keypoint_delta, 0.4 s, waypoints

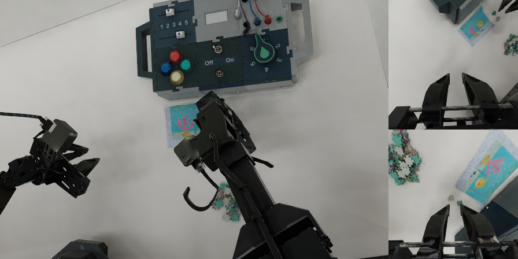R -154 819 62, -1 100 -2, -60 1 80, 23. L -465 722 0, 23 94 24, 78 -3 -63, 30. Camera 859, -29 95 7, 96 29 0

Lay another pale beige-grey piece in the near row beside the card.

R497501434485495476524502483 L500500500500500500500500500
